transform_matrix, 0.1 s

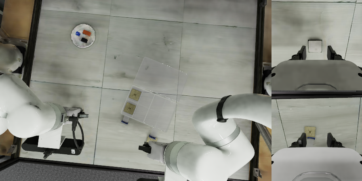R -271 -63 96, -14 26 -95, 9 96 25, 51. L -185 245 40, 0 0 -100, 1 -100 0, 52. Camera -123 13 708, 7 1 -100, 10 -100 0
right matrix: -0.986 0.087 -0.141 -0.271 0.047 0.964 0.263 -0.063 0.158 0.252 -0.955 0.096; gripper: 0.051
left matrix: 1.000 0.006 -0.002 -0.185 0.006 -1.000 -0.002 0.245 -0.002 0.002 -1.000 0.040; gripper: 0.052

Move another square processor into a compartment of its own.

right matrix: -0.991 0.124 -0.043 -0.279 0.120 0.989 0.088 -0.066 0.053 0.082 -0.995 0.067; gripper: 0.052
left matrix: 1.000 0.004 0.000 -0.185 0.004 -1.000 -0.002 0.249 0.000 0.002 -1.000 0.038
